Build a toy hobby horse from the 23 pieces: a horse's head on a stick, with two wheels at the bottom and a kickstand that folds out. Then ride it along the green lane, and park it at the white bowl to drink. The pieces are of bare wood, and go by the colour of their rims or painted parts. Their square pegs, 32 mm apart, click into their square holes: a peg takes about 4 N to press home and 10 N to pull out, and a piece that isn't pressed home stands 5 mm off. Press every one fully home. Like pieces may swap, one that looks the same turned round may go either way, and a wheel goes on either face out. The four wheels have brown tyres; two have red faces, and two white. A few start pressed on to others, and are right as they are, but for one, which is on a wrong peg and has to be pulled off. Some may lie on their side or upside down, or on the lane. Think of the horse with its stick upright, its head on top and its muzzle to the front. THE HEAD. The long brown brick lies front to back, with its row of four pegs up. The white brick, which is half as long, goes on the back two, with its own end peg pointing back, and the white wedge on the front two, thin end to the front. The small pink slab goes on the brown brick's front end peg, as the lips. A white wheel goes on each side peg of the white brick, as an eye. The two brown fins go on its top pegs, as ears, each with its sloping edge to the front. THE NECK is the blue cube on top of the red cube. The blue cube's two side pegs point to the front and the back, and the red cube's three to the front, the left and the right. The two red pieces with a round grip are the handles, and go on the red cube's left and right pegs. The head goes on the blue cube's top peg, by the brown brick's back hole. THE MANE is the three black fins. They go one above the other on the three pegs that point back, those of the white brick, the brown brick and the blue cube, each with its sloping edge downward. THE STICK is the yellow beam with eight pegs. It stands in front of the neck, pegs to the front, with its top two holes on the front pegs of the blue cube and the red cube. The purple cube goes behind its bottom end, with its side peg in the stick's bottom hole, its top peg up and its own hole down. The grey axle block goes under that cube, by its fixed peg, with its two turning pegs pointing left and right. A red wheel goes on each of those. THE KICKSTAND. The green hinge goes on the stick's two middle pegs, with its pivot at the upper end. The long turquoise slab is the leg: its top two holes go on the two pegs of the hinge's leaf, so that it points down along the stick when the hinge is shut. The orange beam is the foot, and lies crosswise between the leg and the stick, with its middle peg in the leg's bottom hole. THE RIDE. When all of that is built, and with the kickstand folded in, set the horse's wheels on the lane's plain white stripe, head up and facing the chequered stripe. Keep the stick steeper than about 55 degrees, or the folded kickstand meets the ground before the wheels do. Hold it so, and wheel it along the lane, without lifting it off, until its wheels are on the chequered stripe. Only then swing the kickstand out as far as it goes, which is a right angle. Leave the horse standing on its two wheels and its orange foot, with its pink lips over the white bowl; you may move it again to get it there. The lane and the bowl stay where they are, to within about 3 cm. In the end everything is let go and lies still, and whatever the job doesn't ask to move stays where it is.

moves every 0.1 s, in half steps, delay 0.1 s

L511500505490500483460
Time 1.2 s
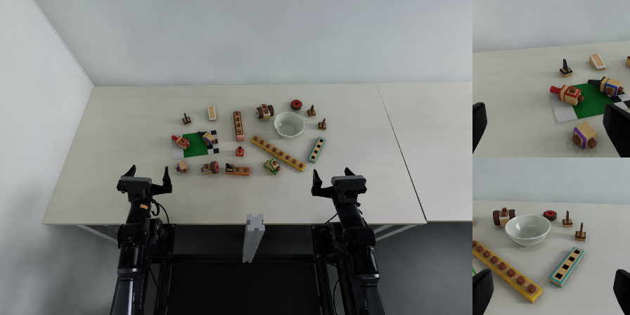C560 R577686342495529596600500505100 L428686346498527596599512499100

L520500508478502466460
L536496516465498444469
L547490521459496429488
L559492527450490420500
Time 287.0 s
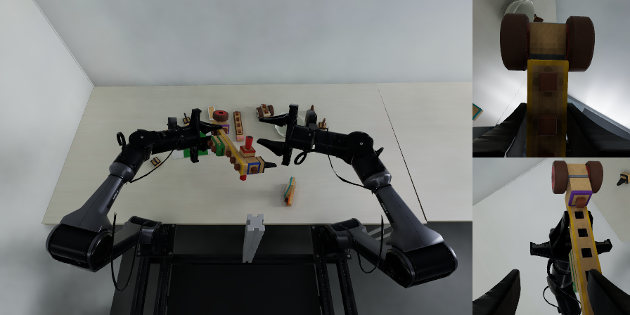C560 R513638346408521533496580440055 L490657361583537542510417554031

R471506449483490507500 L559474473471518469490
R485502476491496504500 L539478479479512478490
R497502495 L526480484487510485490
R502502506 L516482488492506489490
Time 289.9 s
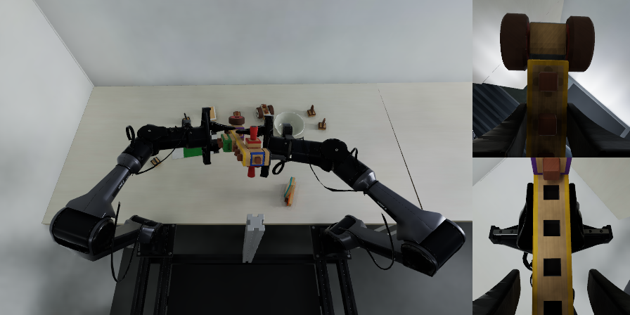C560 R500641342407521530496575434055 L497654357590530530504424564031

hold
hold
hold
hold
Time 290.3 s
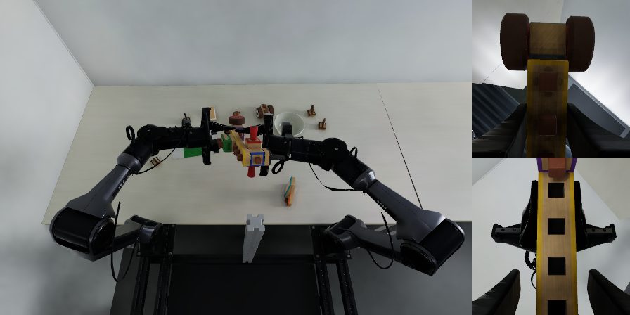C560 R500641343407521530496575434055 L497654357590530530504424564031

R500502500500500500460
R500500500500500500460
R500500500500500500461
R501500502500500500470
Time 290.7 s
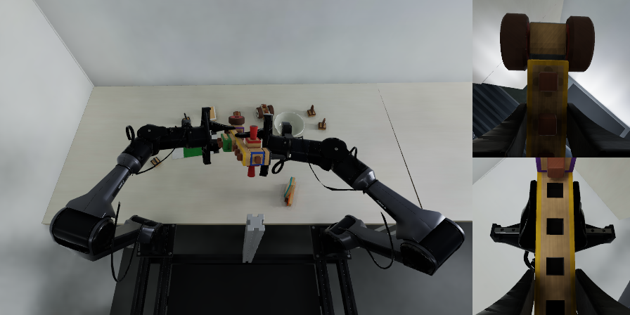C560 R499641342407521530496576435031 L497654358590530530504424565031

R501500502500500500470
R500500500500498500470
L500502500502500499521
L500502500500500500521
L502502499500500500517
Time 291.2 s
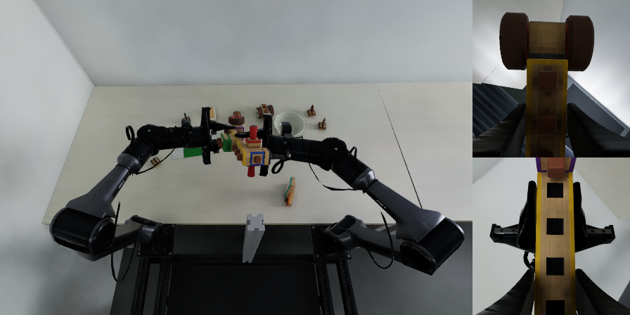C560 R499641343407521529496575434031 L497653358590530531503424565041

R503494498
R502494496 L500506500
R501494494 L500506500
R501494494 L500504500
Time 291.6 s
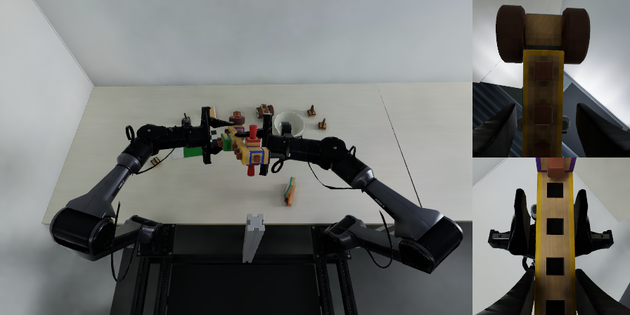C560 R499642343407522530497575434031 L497653358591529531503424565051

R499494496501502502490 L488502496
R500494497 L475498493500498503500
R503490500 L458494486
R505488504500504503490 L442494480501500504500
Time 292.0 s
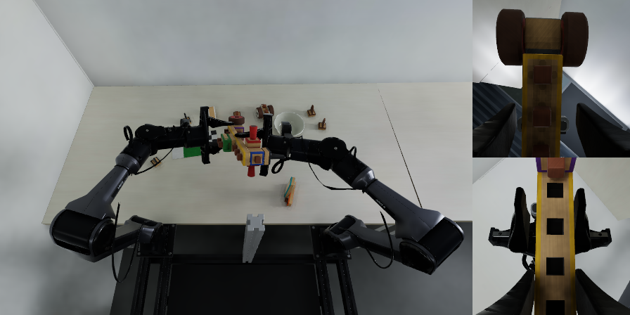C560 R499641343407521529497576435031 L494652357590529532502423564051

R511460512507508507490 L446528482499502516500
R516430523515510511490 L455562485497504527500
R526396530523514515490 L465598493496504540500
R533374533527518518490 L470616496498506546500
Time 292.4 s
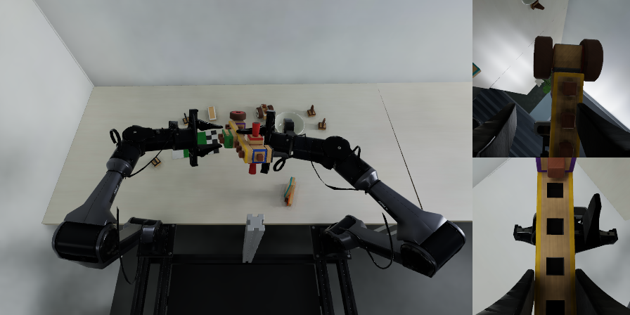C560 R501633345407515534491579440031 L487658355587539530511425565051

R541364527531518520490 L469628505500506552500
R545362522531518520490 L467634509503506557500
R550364516533520518490 L462630515507508561500
R552364507533518518490 L455626520511510564500
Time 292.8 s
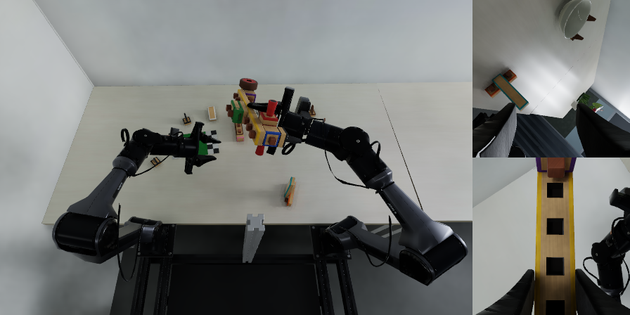C560 R508612349410499544478587456031 L482678356574562527535431564051

R553366499533520516490 L452612536519512565500
R555368495533520516490 L451600552527512566500
R553378492530520515490 L470568585546516565500
R555390495528520512490 L487538612560518563500
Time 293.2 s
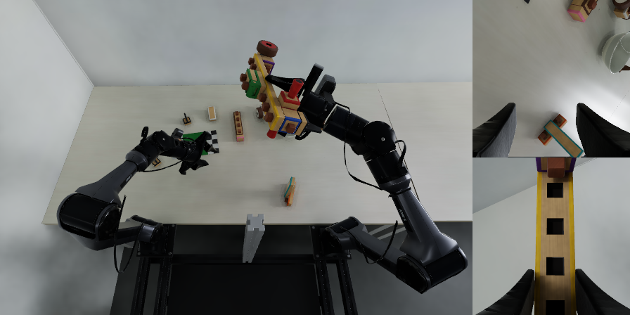C560 R516591348415483550467591476031 L476695362549581531564442551051

R550418504521520509490 L523494636576524552500
R547440511515520507490 L550464643584532539500
R541472520506520505490 L574452629585544530500
R539494531500520503490 L589452611583554524500
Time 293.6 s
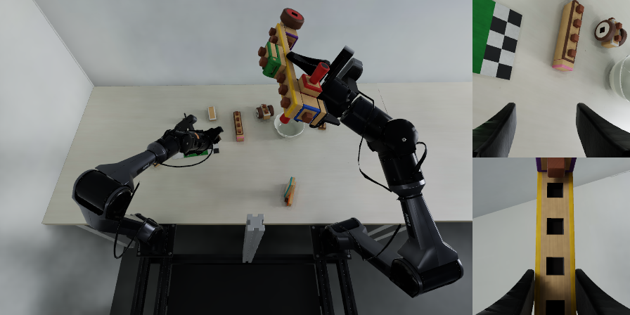C560 R523581349421475556463592488031 L480695380536577553582447521051

R542518542494522502490 L591468580576564524500
R545536554488524501490 L591482558569570525500
R540562560483520500490 L593502524560580526500
R535578563477518499490 L598516497552586525500
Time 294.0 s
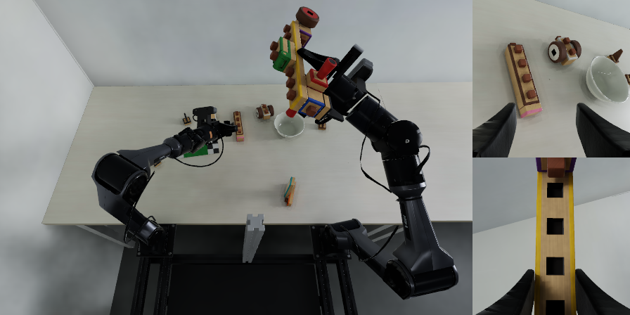C560 R529584355427477564462592489031 L493692394547558566588461472051

R515594553472510498490 L609522460544590520500
R495604541470500499490 L615524433539594517500
R474614526469492498490 L619520405533594511500
R460620516468486496490 L621520384527596508500
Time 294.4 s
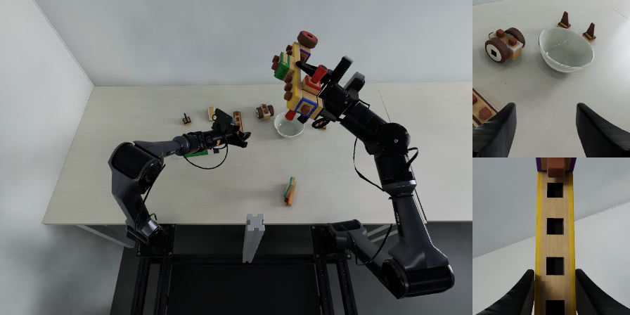C560 R530602362428490569464590475031 L512698386573551545560484422051

R445620502467482494490 L614518367523594505500
R438620492467478494490 L603518358521592502500
R436614479467476494490 L585516357518584502500
R437612474468478493490 L570514357514580500500
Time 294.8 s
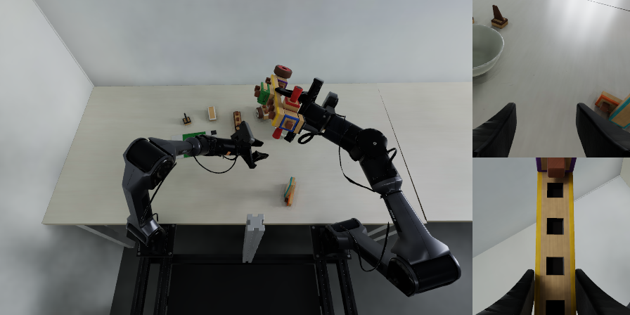C560 R521621359420505560472585455031 L530702365586550510515494401051

R444598469473478492490 L553512374510568500500
R450586467475480493490 L539510389509560499500
R464564474481486494490 L525508414507546500500
R472552478485490496490 L517506431504536499500
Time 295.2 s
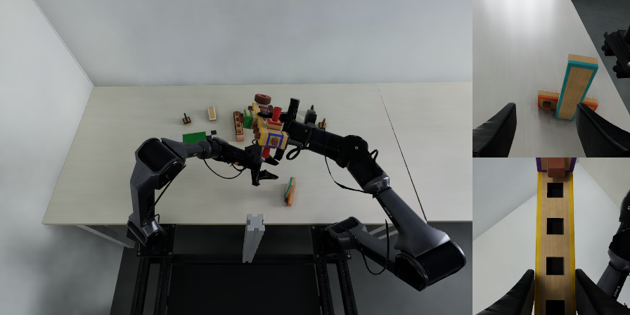C560 R512635353414516548482579442031 L537703347585550484482499402051

R483532490490494497490 L509504457503522500500
R492520499493498497490 L504502475502512499500
R495510503 L501500487500508500500
R496508505 L501500492
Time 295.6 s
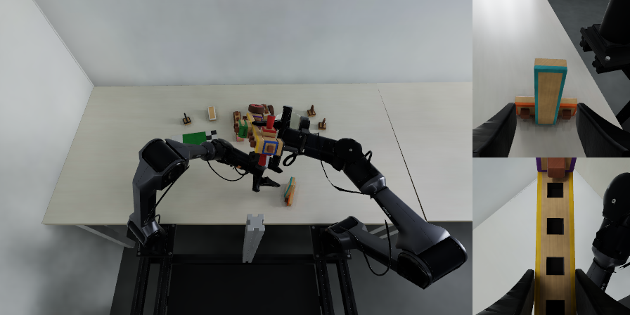C560 R511638351412518545485578439031 L538704343583551478474501403051

R497508507 L501500492
R497508507 L499500491
R498506504 L500500493
R500504503 L499500496
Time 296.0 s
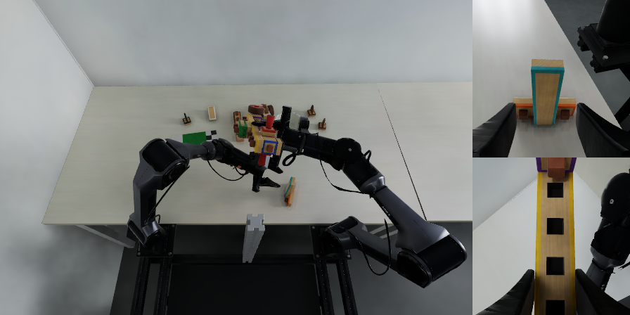C560 R510639351413519545485577438031 L538704342583550476472501404051

hold
hold
hold
hold
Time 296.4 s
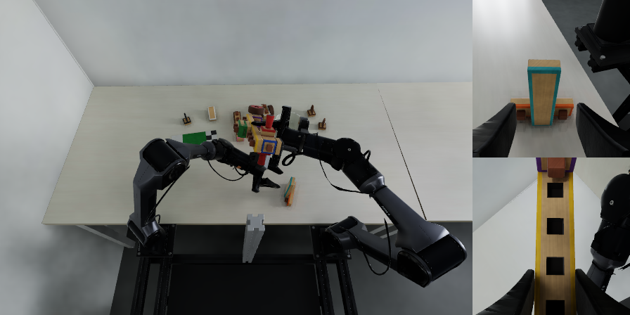C560 R510639351413519545485577438031 L538704342583550476472501404051

hold
L514508500500496497500
L529514499502492496500
L541520495502494496500
L547522496503494498500
L543522499
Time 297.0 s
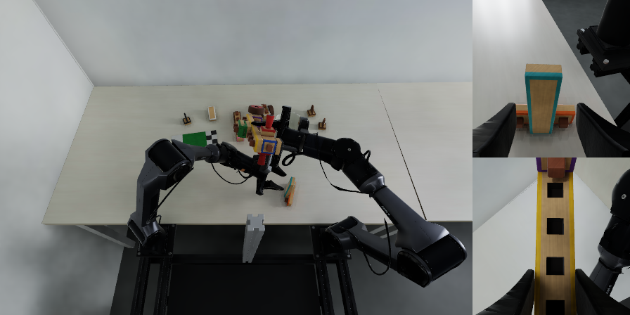C560 R510639351413519545485577438031 L543707340584549477473500404051

L539520499
L528514502
L521510502
L511506505
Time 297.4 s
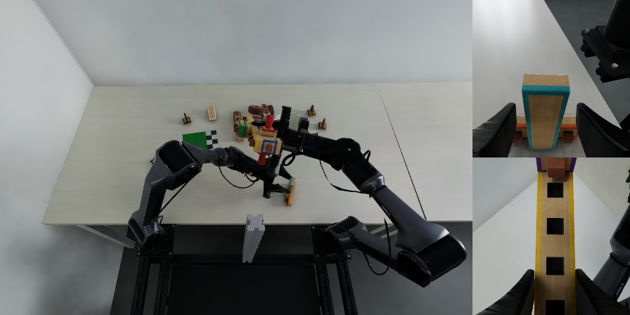C560 R510639351413519545485577438031 L548710339584549477473500404051

L506502505
L502500506
L502500506
L502500506
L502500506
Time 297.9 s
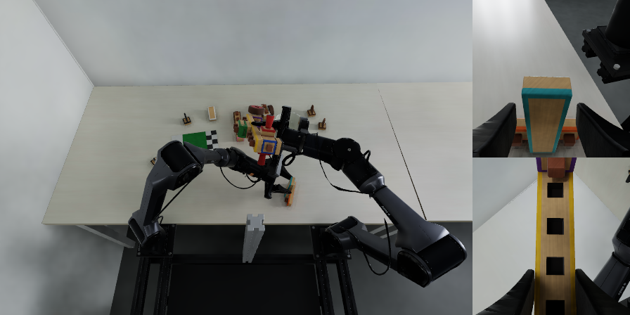C560 R510640351413519545485577438031 L549710339584549478474501403051

L503500505
hold
hold
hold
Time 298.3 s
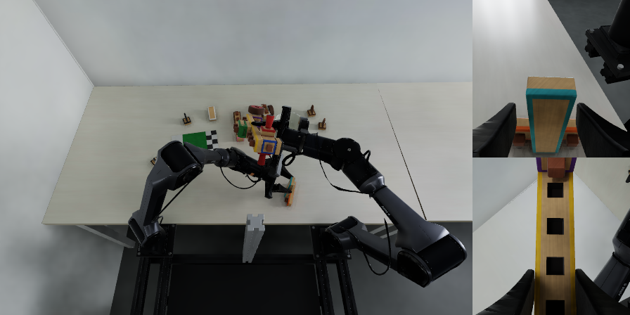C560 R510640351413519545485577438031 L549710340584549479475501403051

hold
L500500500500500500460
L500500500500500500460
L500500500500500500465
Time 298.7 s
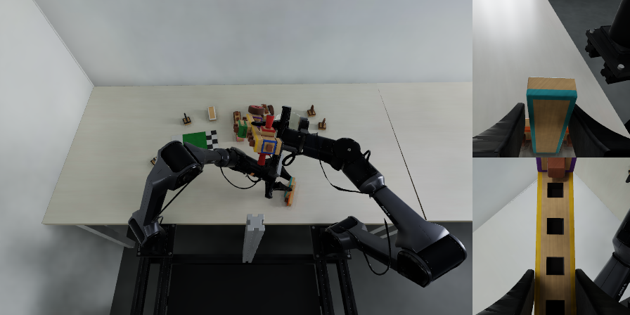C560 R510640351413519545485577438031 L549710340584549479475502403031

L498500501500500500470
L500500500500500500470
L500500500500500500470
L499488498
L499476498
R502496503500502500490 L494448502
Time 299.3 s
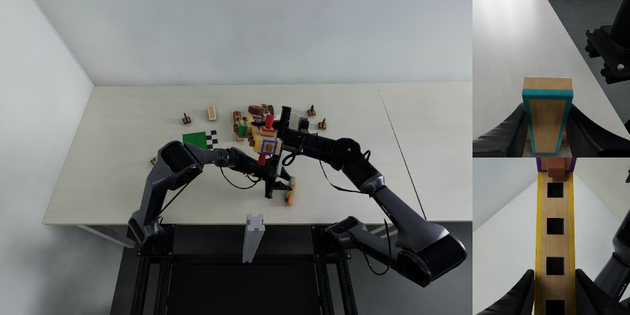C560 R510640351413519545485577438031 L549710340584550479475501403031

R505490504503502500490 L490420503503500498490
R518468514510508503490 L458402500513500491490
R526446523515512504490 L427398498521500485490
R538428529521514505490 L399400496528496478490
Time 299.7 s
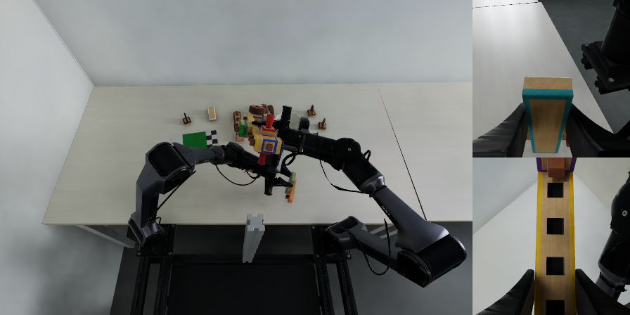C560 R511639352413519546484577438031 L546698339586548481475506403031

R542416529523516505490 L388402494532494472490
R540428518521512502490 L390394497531488468490
R537444511517510500490 L395386501532482465490
R538486505508508494490 L389396513533474467490
